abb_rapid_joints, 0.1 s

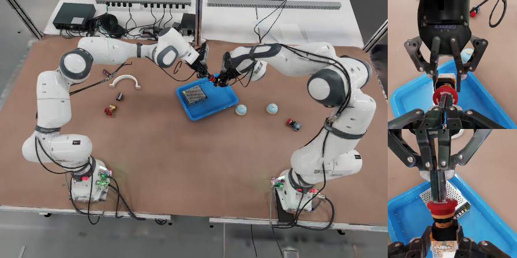R joints 3 21 30 -120 51 153 -97, 523 -119 155, 5 60 -80, 100 -10 -2, 36. L joints 5 58 -64 -91 26 146 45, 522 -71 199, -8 -64 -77, -100 10 2, 1. Camera -307 -29 1182, 45 2 -89, 5 -100 0
T_ROB_R: MoveAbsJ [3.3,20.5,29.6,-120.0,51.0,152.6,-97.0], vmax, fine, tool0;
T_ROB_R: g_MoveTo 35.8;
T_ROB_L: MoveAbsJ [5.4,57.6,-63.7,-90.9,25.8,146.4,44.9], vmax, fine, tool0;
T_ROB_L: g_MoveTo 0.5;

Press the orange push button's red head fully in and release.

T_ROB_R: MoveAbsJ [5.4,19.9,29.5,-118.2,49.1,151.9,-93.6], vmax, fine, tool0;
T_ROB_R: g_MoveTo 0.2;
T_ROB_L: MoveAbsJ [-0.2,60.3,-60.1,-86.0,27.1,148.2,43.9], vmax, fine, tool0;
T_ROB_L: g_MoveTo 0.6;
